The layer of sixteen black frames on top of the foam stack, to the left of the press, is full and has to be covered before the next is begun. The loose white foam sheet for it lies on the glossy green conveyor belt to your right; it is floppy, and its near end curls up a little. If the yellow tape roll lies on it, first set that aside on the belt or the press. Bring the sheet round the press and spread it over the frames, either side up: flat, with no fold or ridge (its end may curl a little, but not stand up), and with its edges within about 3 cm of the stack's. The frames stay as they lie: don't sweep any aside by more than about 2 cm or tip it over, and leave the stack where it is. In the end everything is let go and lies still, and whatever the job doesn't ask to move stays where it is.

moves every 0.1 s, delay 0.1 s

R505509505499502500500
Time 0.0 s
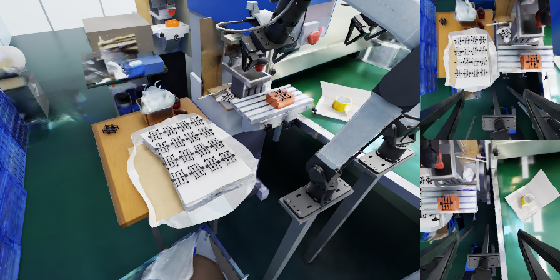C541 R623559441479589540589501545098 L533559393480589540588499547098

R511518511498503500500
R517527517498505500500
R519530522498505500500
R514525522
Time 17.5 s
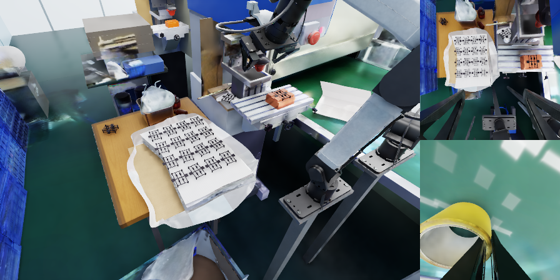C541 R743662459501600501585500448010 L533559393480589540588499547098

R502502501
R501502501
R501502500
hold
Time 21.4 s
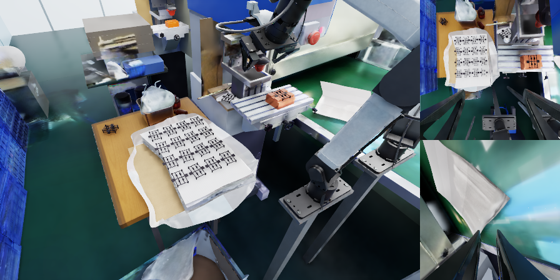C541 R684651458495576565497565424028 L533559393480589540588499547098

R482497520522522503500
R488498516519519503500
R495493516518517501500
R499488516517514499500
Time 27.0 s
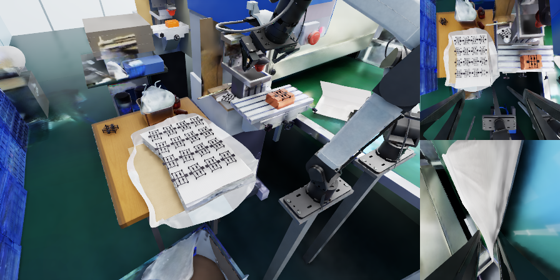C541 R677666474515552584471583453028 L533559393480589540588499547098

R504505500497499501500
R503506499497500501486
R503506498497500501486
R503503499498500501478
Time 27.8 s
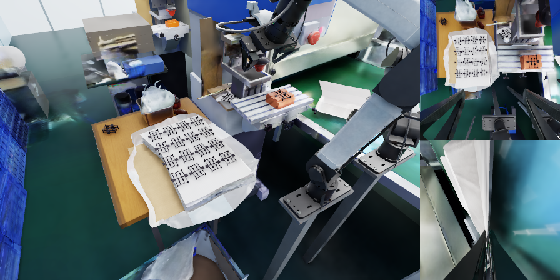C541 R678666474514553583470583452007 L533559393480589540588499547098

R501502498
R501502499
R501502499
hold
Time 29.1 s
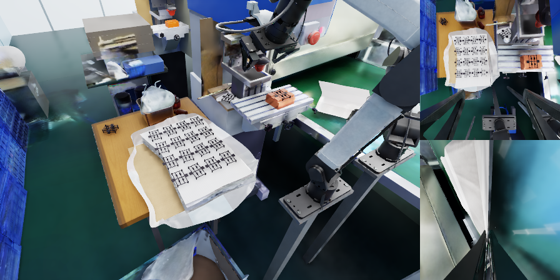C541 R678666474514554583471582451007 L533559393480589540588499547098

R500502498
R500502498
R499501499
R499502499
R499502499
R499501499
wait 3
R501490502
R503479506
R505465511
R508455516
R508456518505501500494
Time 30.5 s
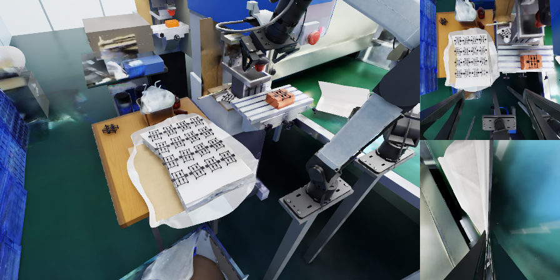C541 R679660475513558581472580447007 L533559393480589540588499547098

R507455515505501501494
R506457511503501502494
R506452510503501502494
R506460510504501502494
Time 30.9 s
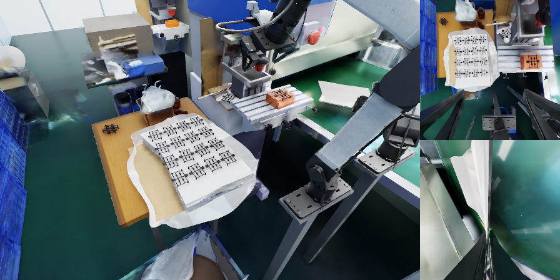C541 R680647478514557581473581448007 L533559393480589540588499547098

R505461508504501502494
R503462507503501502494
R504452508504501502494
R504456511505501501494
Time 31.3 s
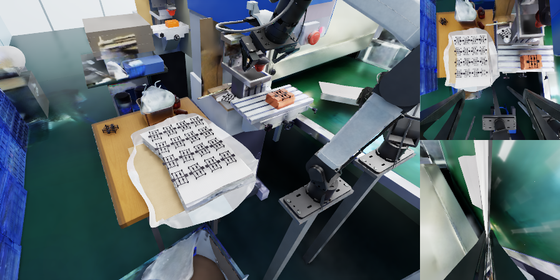C541 R681637478514558580472580447007 L533559393480589540588499547098

R504455510505501502495
R504455509504501502494
R504446508505500502494
R505451511507500501495
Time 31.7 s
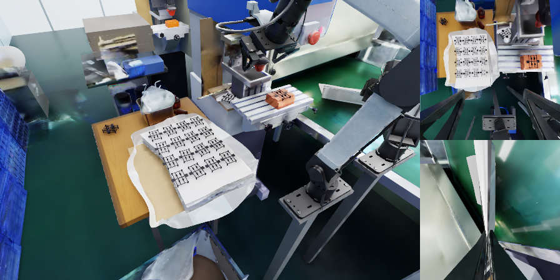C541 R681626477513559579472579445007 L533559393480589540588499547098

R503451508506499502495 L501500500501499499500
R500454504504497503495 L502499499501497498500
R499446501503496503495 L503499499501496498500
R501450505506497502495 L503499499501496498500
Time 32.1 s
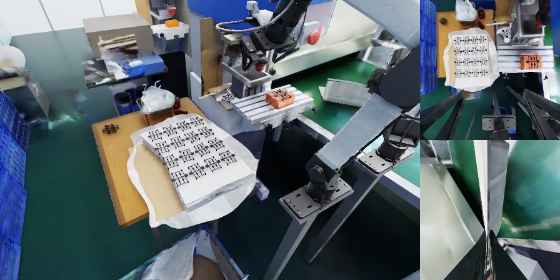C541 R681616476512560579472578444007 L533559393480589540588498548098

R499450503505495502495 L504499498502494497495
R497454498503494503495 L505498497503493496495
R496446496502493504495 L507498496503491495500
R497450500505494503495 L507499497503493495500
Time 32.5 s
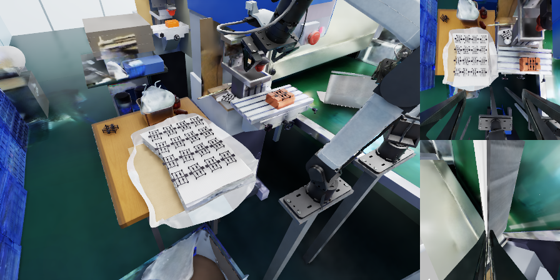C541 R681605473508562578474577441007 L534559392479589541585495553094

R495451498505493503495 L508500496503491494495
R493454493503491504495 L510500496503489492495
R493448490502490504495 L512500496504487491500
R494452496505492502495 L510500497503490493500
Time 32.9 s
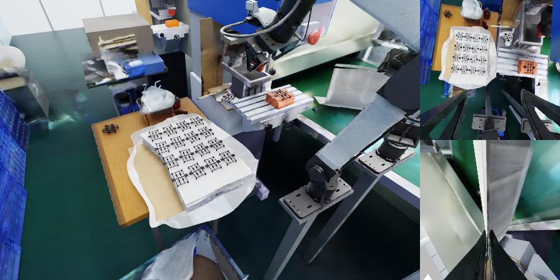C541 R681594470502564576476575438006 L535558391479588542579490561090

R491453493505490502495 L512500496504488491495
R489456488503488503495 L513500495505486490495
R492457490503489503495 L513500495505487490500
R490452488505488502495 L515499495505484489494
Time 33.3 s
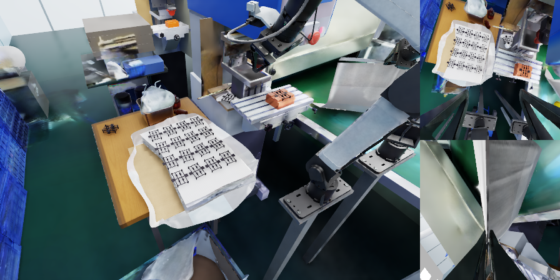C541 R679585465495566575481573434006 L537557390479588543570482569085

R486455484505486502495 L516498495506481487494
R483457477505482503495 L517499494507479485492
R480458472505478502495 L517499492507477485495
R482466481506482502495 L514500494505483488500
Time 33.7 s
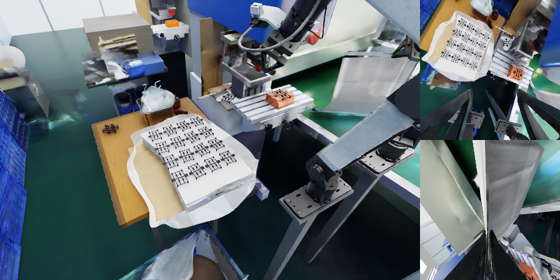C541 R677576457484567572489572431006 L541556389480586546553470579076

R478469478506480502495 L514500495505484489495
R476470474506478503495 L513502496504484488495
R481471479507482502495 L511502496503487490500
R477472477507480502495 L511501495503486490495
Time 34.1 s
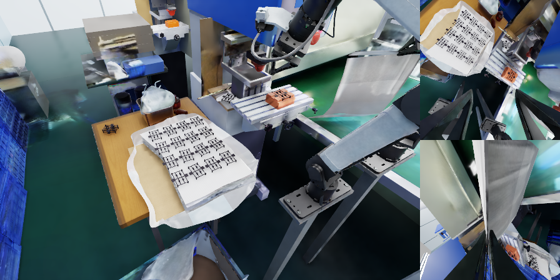C541 R673571448471567568501571430006 L545555388480586548538462584071

R473476474506478503495 L512501495504485489495
R477476478506481503495 L511502495503487490500
R473479479506483503495 L512501494503486490494
R467482478505484504495 L513501494503485489494
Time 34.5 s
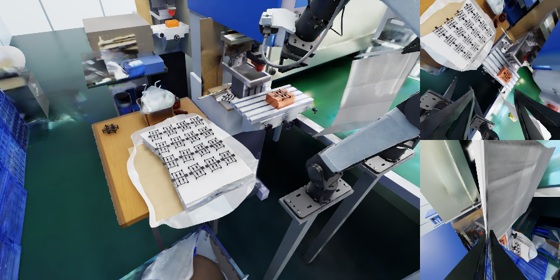C541 R666567439459567561515571431006 L547554387481585550524455586065

R467482479504486504495 L513501495503485490500
R463481480505489503495 L513502494503485490494
R460481482505492502495 L513502494503485490495
R456483483505494502495 L512503493502485490500
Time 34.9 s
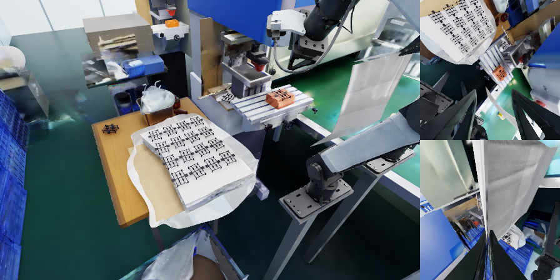C541 R657565431451568555524571434006 L552553386483583553510448585057

R466488489503496504495 L507503494501488493500
R469491491501498505495 L507504494500489493495
R468493491499499505495 L507504494500489493495
R460493488498499504495 L510503495500488493500
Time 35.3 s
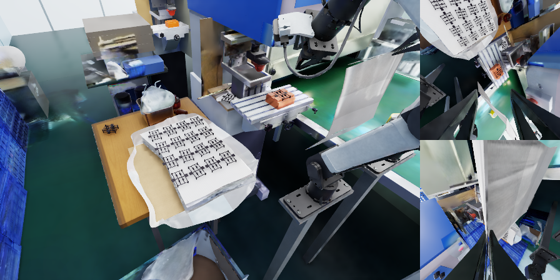C541 R645564425447568551529571436006 L556552385484583554498445583053

R472492492499501503495 L507503495500490495500
R474492493499503503495 L507504494500490495495
R473494495497504503495 L506504494500489494495
R465495492496502502495 L509503495500489494500
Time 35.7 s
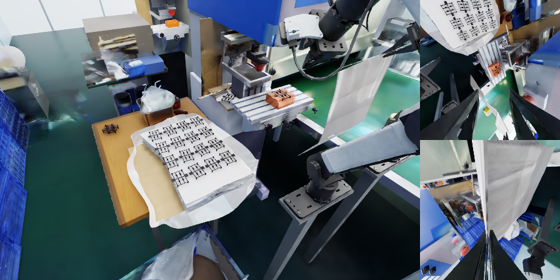C541 R633563419445570545534568435006 L560551384485582556489443581049

R476493497498505502495 L506503495499491495500
R477492500499507502495 L505503496499491496500
R474492501498508502495 L506503495500490496500
R465493500497506502495 L509502495500490495500
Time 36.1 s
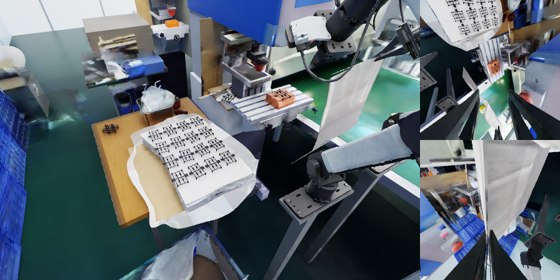C541 R622564411444573538540565435006 L563551384486581557482442579049

R476490506499510503495 L505503495500491496500
R477489509499514503495 L503503495499490497493
R472488510498515503495 L505503496499491497493
R463487504499511504495 L507503496500492497500
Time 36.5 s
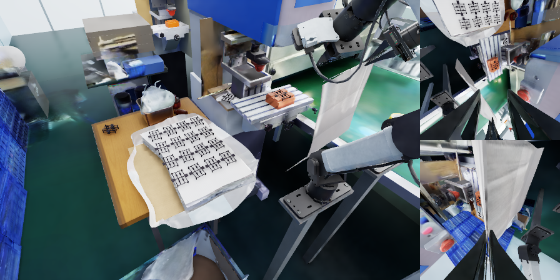C541 R613565406446578532546559434006 L567551384488581557476441577042

R471486510500513505495 L503503495500492497500
R474485515500516506495 L501502495499492498500
R474483515500515507495 L501503496499493499500
R471481510501511508495 L502503497498494499500
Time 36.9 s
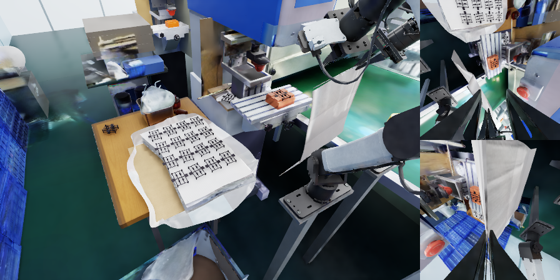C541 R606566404451582530547554430006 L569551383488580558470441575042

R473480510501510509495 L500503497499494499500
R476480509502509509495 L499503497498494500500
R478480509502508509495 L499503497498496500500
R478481508502507509495 L499503497498496501500
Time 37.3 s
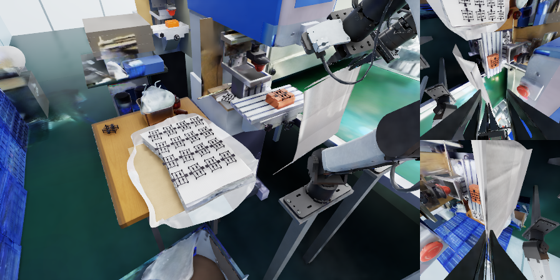C541 R602566403453583530546552428006 L571551383489580558467442574042

R479481507501507509495 L498503498498496501500
R478482506501506510495 L498502498499497501500
R478482506501506510495 L498502498499497501500
R481482506501505510495 L498502498498497501500
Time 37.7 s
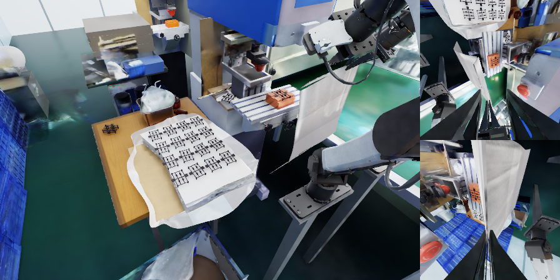C541 R599566403454584530545551427006 L571551383489580558465442574042

R483482507502505510495 L497503498498498502500
R485481508502505510495 L496503498498497502500
R485481507502504510495 L496502498498498502500
R485482507502504510495 L496502498498498502500
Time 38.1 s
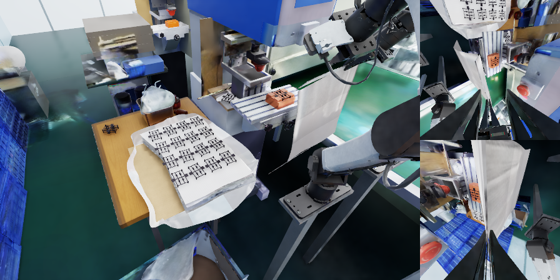C541 R598566403454583530544551426006 L572551383488580558465442573042

R486482507502504510495 L497502498
R487485506502503508495 L498502499
R491490504501502506495
R494495502501501503495
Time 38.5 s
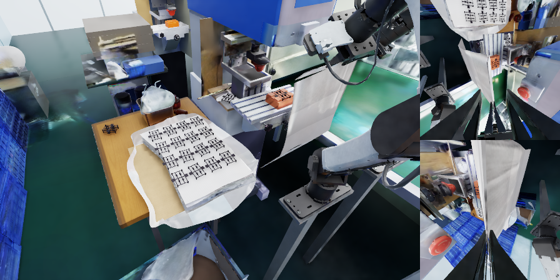C541 R595562404449580533538555426006 L571551382486581557465442574042

R498498501
hold
hold
hold
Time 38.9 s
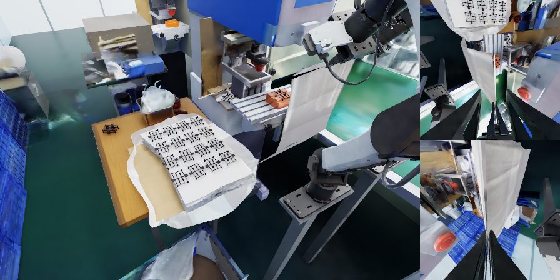C541 R595561405448579533537556426006 L571551382486581557465442574042

L500509506500499500495
L499517511500498499495
L498519514
L498514515504498499493
L499508515506499499493
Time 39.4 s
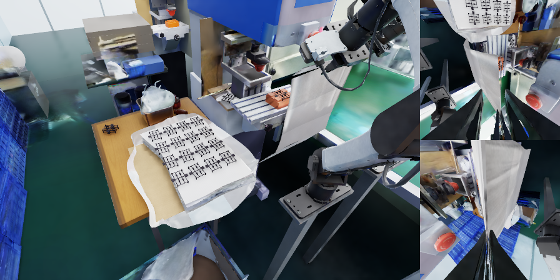C541 R595561405448579534537556426006 L571558385485583553464445576035

L499506513505500499500
L499504512505500499500
L499504511504500499500
L500503509504501499500
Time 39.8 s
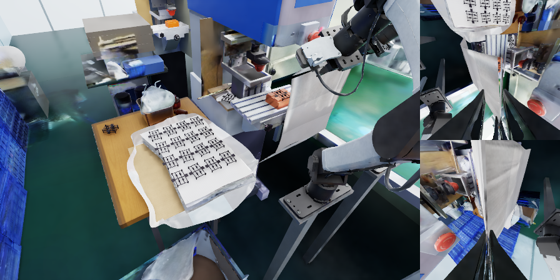C541 R595561405448579534537556426006 L570561387484582554463444574032

L500503508503501499490
L501503508503501499490
L501504508503502499494
L501503506502502499477
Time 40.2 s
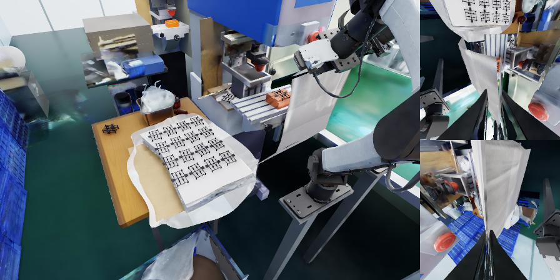C541 R595561405449579534538556426006 L570563389484582555462444574022

L501501505502502499478
R498499501 L502501501501502499493
R498498501 L502500501501502499494
R498499501 L502501501501502499494
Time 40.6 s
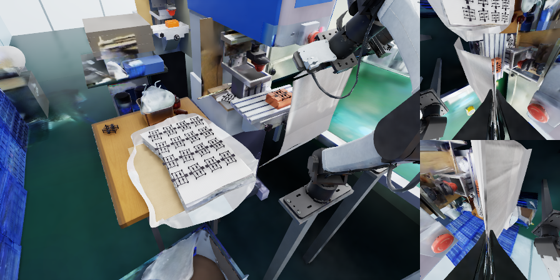C541 R595562404449580533539555426006 L570563390484581556462443573007

R498499501
R498499501
R498499500
R498499500
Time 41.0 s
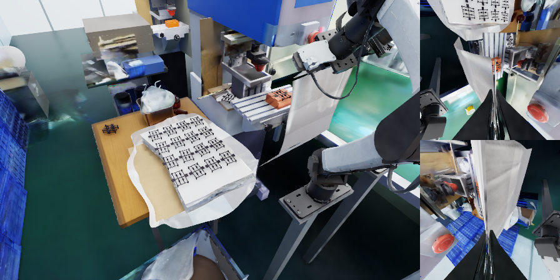C541 R595562405450580534538555426006 L570563391484581557462442572007

R498499500
R498500500
hold
hold
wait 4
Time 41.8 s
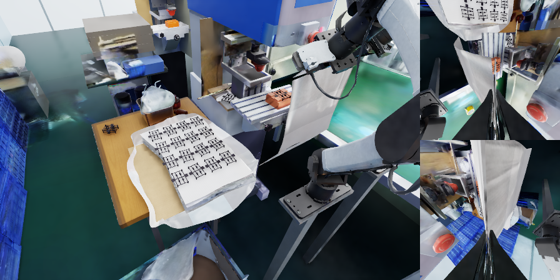C541 R595562405449579533538555426006 L569563391484580557462441572007

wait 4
R499500500500500501516
R499500500500500501516
R500500500500500500513
R502502500
R502502500
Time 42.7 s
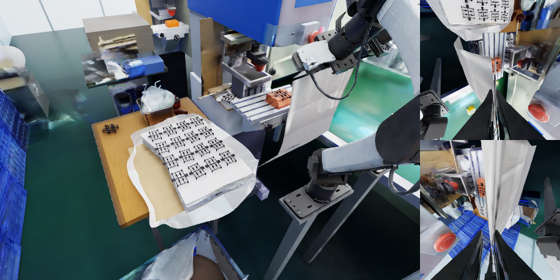C541 R594561405448578533537556426021 L570563390485581557463442573007

R502501499
R505496497500500499513
R509491495500500499513
R520481493500500499517 L497487499503499502494
R531473491499500498510 L495475499505499504494
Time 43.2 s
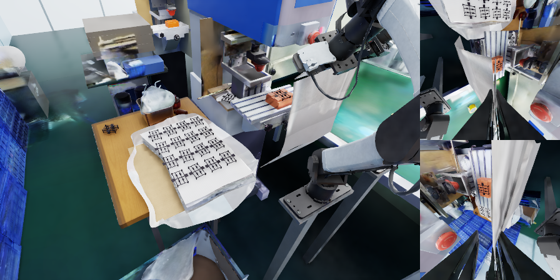C541 R595559404447578534536557426039 L570564390487582556463444574007

R542475495499500497510 L490461495508499506494
R551484498498499495506 L485454492509498507494
R546496496497497493500 L483462491507497508494
R535503491496493493500 L472473487508497509494
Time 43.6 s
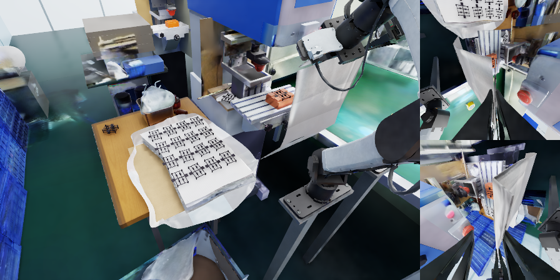C541 R608549409448575541527560425049 L570552387486577563466437570006

R524506488496490494500 L462482485509496510494
R521507491496491495500 L457485482511497510494
R513506490496491496500 L463486485512502509494
R506504488496491497500 L467485490512507509494
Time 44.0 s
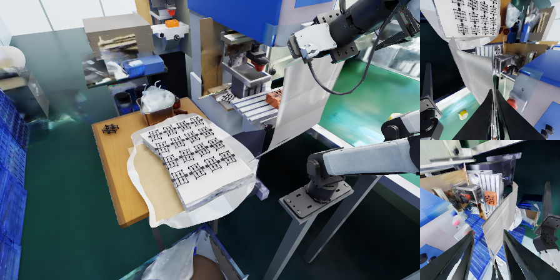C541 R615549410450577540531559425049 L555550378472572563461431561006

R501504486496492498500 L468487496511510509494
R501503487496495498500 L482487504510514509494
R503503489497497498500 L483489504509515509494
R503503490497498498500 L479491500508513508494
